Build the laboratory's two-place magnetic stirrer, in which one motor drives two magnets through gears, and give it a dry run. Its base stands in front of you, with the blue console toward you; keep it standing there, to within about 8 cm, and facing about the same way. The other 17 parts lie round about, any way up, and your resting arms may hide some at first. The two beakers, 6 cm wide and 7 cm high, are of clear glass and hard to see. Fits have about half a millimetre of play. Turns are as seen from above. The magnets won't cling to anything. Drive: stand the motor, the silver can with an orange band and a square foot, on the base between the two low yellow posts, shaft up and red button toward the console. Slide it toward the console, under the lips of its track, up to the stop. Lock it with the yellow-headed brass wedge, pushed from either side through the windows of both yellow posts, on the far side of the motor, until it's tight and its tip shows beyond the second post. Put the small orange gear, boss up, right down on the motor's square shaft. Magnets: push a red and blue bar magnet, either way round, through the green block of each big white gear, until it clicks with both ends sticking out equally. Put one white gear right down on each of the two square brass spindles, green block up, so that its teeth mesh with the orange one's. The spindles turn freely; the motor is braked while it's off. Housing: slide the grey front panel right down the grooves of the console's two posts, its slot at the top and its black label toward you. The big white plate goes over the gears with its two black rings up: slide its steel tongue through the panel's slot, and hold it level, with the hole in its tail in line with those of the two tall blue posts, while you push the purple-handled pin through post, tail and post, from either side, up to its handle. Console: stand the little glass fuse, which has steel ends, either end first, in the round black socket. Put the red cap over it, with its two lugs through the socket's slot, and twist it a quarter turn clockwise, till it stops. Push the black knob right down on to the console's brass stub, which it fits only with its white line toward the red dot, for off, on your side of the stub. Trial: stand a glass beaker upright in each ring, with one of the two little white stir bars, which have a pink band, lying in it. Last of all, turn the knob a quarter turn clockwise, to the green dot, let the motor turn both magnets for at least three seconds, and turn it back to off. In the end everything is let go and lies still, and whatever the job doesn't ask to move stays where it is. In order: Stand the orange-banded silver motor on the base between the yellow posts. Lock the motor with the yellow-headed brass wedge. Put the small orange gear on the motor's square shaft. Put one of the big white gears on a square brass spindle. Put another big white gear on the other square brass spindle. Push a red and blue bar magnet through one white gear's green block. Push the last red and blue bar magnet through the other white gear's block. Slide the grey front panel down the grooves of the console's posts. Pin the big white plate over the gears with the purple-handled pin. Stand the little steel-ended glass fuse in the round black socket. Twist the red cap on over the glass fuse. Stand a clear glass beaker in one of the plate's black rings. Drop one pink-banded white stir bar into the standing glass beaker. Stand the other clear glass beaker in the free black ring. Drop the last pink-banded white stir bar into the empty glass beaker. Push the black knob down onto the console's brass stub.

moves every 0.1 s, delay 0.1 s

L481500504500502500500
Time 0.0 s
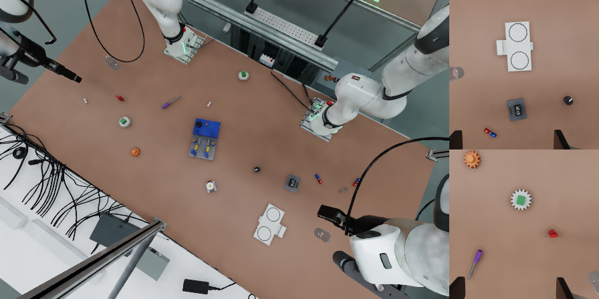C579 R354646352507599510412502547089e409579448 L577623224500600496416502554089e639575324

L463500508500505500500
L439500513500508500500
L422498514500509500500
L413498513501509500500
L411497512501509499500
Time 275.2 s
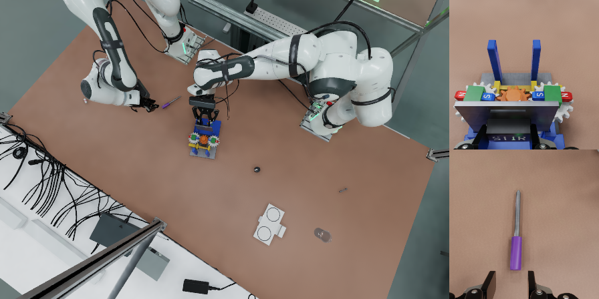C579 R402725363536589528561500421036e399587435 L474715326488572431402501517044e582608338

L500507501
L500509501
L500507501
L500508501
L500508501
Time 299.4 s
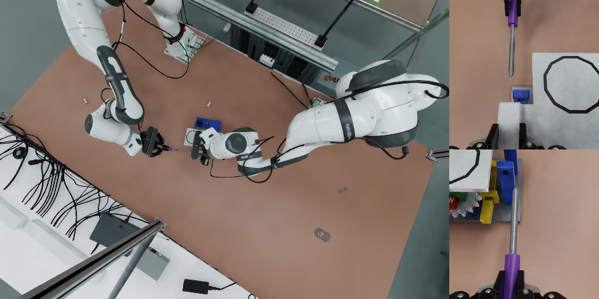C579 R425718295549587493484501401016e393611410 L471709288453588508516499599024e603599299

L490503500
L490503500500500503490
L490502500500500503490
L490501499500500503490
L490499500500500503490
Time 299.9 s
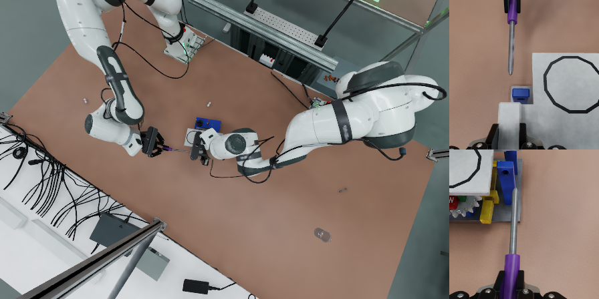C579 R425718295549587493484501401016e393611410 L471711289454588509516499599024e603600299

L490499499500500503490
L490499500500500503490
L491500500
L494501500
L497501500
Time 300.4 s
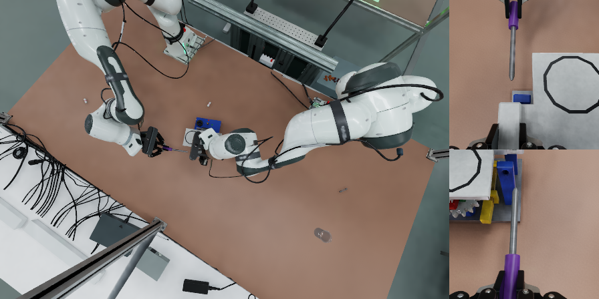C579 R425718295549587493484501401016e393611410 L469710288452587508516500599024e602600298

hold
hold
hold
hold
hold
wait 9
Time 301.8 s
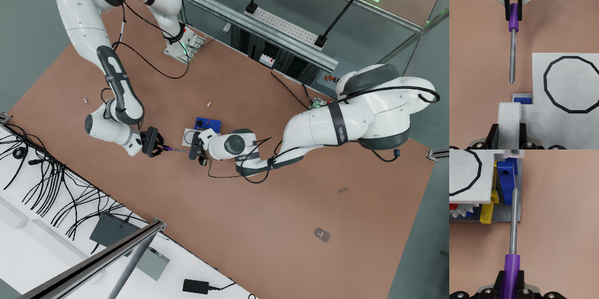C579 R425718295549587493484501401016e393611410 L468711288451587509517500599024e601601298

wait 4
L502500499500501500490
L502501499
L502502499
L502502500
L501502501
L501502501
L501502501
L501502501
L501502501
L501502501
hold
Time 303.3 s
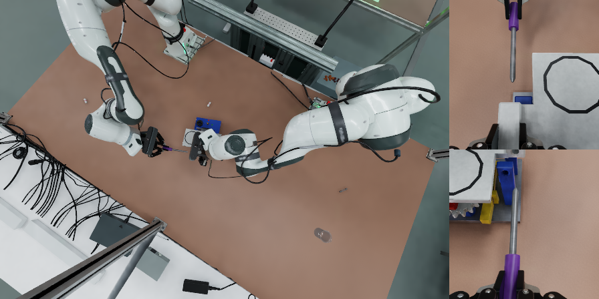C579 R425718295549587493484501401016e393611410 L468711288451587509517500598024e601601298

hold
hold
hold
hold
hold
L498500501
L498500501
L498500501
L498500501
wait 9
L499501500
L499502500
L499503500
L499503499
L499503499
